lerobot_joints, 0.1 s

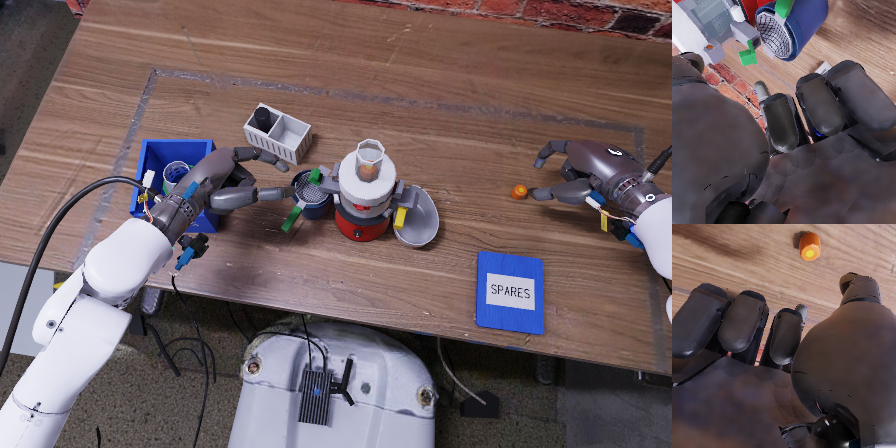R joints -48 -54 -15 -93 -22 2 26, 603 -289 93, 7 34 -94, -98 20 0, 44, tips -54 -137 232, -52 -188 234, -20 -138 138, 3 -141 131, 16 -149 122. L joints 75 28 1 -132 2 38 -12, 486 131 168, 12 -88 -46, 78 37 -51, 55, tips -76 139 214, -75 204 215, -36 150 119, -14 155 117, 2 161 108. Camera 187 0 810, 36 6 -93, 17 -99 0
{"right_j1.pos": -48.1, "right_j2.pos": -53.6, "right_j3.pos": -15.0, "right_j4.pos": -93.3, "right_j5.pos": -22.3, "right_j6.pos": 1.7, "right_j7.pos": 25.8, "right_grip.pos": 46, "right_thumb_x.pos": -54.5, "right_thumb_y.pos": -136.6, "right_thumb_z.pos": 232.3, "right_index_x.pos": -51.8, "right_index_y.pos": -188.4, "right_index_z.pos": 233.5, "right_middle_x.pos": -20.3, "right_middle_y.pos": -137.9, "right_middle_z.pos": 137.8, "right_ring_x.pos": 2.9, "right_ring_y.pos": -141.1, "right_ring_z.pos": 131.1, "right_little_x.pos": 16.3, "right_little_y.pos": -148.9, "right_little_z.pos": 122.2, "left_j1.pos": 75.2, "left_j2.pos": 27.8, "left_j3.pos": 1.0, "left_j4.pos": -132.0, "left_j5.pos": 1.7, "left_j6.pos": 37.8, "left_j7.pos": -12.2, "left_grip.pos": 58, "left_thumb_x.pos": -76.0, "left_thumb_y.pos": 139.2, "left_thumb_z.pos": 214.2, "left_index_x.pos": -74.9, "left_index_y.pos": 203.9, "left_index_z.pos": 215.0, "left_middle_x.pos": -36.4, "left_middle_y.pos": 150.0, "left_middle_z.pos": 118.7, "left_ring_x.pos": -14.3, "left_ring_y.pos": 155.4, "left_ring_z.pos": 116.9, "left_little_x.pos": 2.1, "left_little_y.pos": 160.6, "left_little_z.pos": 108.4}

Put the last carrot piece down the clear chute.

{"right_j1.pos": -48.2, "right_j2.pos": -53.0, "right_j3.pos": -15.5, "right_j4.pos": -91.6, "right_j5.pos": -22.9, "right_j6.pos": 1.4, "right_j7.pos": 24.3, "right_grip.pos": 49, "right_thumb_x.pos": -54.3, "right_thumb_y.pos": -137.0, "right_thumb_z.pos": 232.2, "right_index_x.pos": -51.6, "right_index_y.pos": -187.9, "right_index_z.pos": 233.5, "right_middle_x.pos": -20.3, "right_middle_y.pos": -137.9, "right_middle_z.pos": 137.8, "right_ring_x.pos": 3.0, "right_ring_y.pos": -141.0, "right_ring_z.pos": 131.2, "right_little_x.pos": 16.3, "right_little_y.pos": -148.9, "right_little_z.pos": 122.2, "left_j1.pos": 75.2, "left_j2.pos": 27.8, "left_j3.pos": 1.0, "left_j4.pos": -132.0, "left_j5.pos": 1.7, "left_j6.pos": 37.8, "left_j7.pos": -12.2, "left_grip.pos": 60, "left_thumb_x.pos": -76.0, "left_thumb_y.pos": 139.4, "left_thumb_z.pos": 214.2, "left_index_x.pos": -74.7, "left_index_y.pos": 203.4, "left_index_z.pos": 215.0, "left_middle_x.pos": -36.4, "left_middle_y.pos": 150.0, "left_middle_z.pos": 118.7, "left_ring_x.pos": -14.3, "left_ring_y.pos": 155.4, "left_ring_z.pos": 116.9, "left_little_x.pos": 2.1, "left_little_y.pos": 160.6, "left_little_z.pos": 108.5}
